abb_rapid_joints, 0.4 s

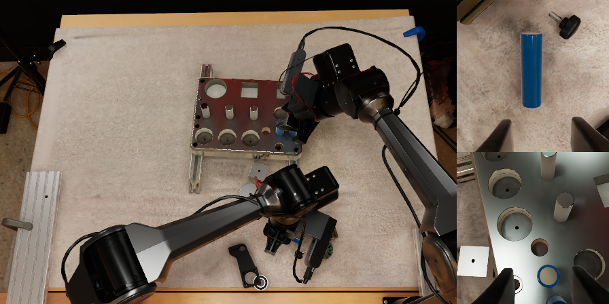R joints 22 98 -79 52 -28 -52, 380 -59 153, 16 56 -81, 95 -30 -2, 35. L joints -62 108 -81 70 1 47, 172 -48 81, -1 2 -100, -91 42 2, 35. Camera -22 7 992, 36 6 -93, 1 -100 -6
T_ROB_R: MoveAbsJ [21.8,98.2,-79.1,52.0,-27.8,-52.4], vmax, fine, tool0;
T_ROB_R: g_MoveTo 35.2;
T_ROB_L: MoveAbsJ [-62.5,108.0,-81.0,70.2,0.5,46.9], vmax, fine, tool0;
T_ROB_L: g_MoveTo 34.5;

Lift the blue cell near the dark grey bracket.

T_ROB_R: MoveAbsJ [13.0,90.5,-68.2,46.1,-48.0,-62.7], vmax, fine, tool0;
T_ROB_R: g_MoveTo 36.2;
T_ROB_L: MoveAbsJ [-62.4,107.7,-80.8,69.2,0.6,46.5], vmax, fine, tool0;
T_ROB_L: g_MoveTo 35.5;
